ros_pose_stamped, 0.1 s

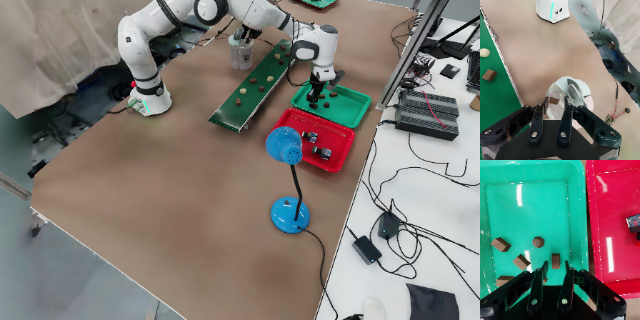R 692 -166 32, 7 -2 -100, -13 -99 1, 42. L 238 -27 171, -38 -27 -89, -84 50 21, 39. Camera 851 -1154 861, -30 50 -81, 87 49 -2
right_pose: {position: {x: 0.6917, y: -0.1655, z: 0.0316}, orientation: {x: 0.997, y: -0.066, z: 0.033, w: 0.007}}
right_gripper: {position: 0.0416}
left_pose: {position: {x: 0.2380, y: -0.0274, z: 0.1710}, orientation: {x: 0.500, y: -0.832, z: 0.017, w: 0.237}}
left_gripper: {position: 0.0387}

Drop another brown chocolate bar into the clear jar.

right_pose: {position: {x: 0.6943, y: -0.1635, z: 0.0184}, orientation: {x: 0.997, y: -0.064, z: 0.037, w: 0.004}}
right_gripper: {position: 0.0417}
left_pose: {position: {x: 0.2385, y: -0.0273, z: 0.1710}, orientation: {x: 0.500, y: -0.832, z: 0.017, w: 0.238}}
left_gripper: {position: 0.0422}
